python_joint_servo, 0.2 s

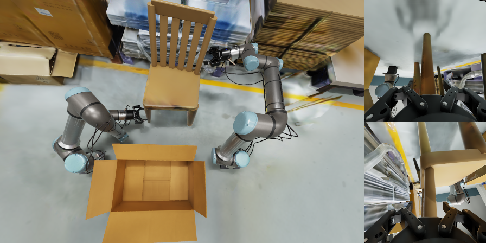R joints 82 -70 74 -75 -22 -100, 648 -252 528, 1 94 -35, -98 8 16, 87. L joints 43 -44 136 -246 -121 11, 368 144 177, 16 -91 -37, 98 19 -4, 88. Camera 3 -4 1330, 25 -12 -96, -3 -99 11
right.servo_j([1.426, -1.222, 1.291, -1.307, -0.385, -1.750])
right.gripper.move(0.087)
left.servo_j([0.759, -0.776, 2.378, -4.300, -2.107, 0.190])
left.gripper.move(0.088)

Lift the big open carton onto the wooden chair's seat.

right.servo_j([1.399, -1.233, 1.267, -1.213, -0.395, -1.816])
left.servo_j([0.794, -0.820, 2.420, -4.291, -2.138, 0.209])
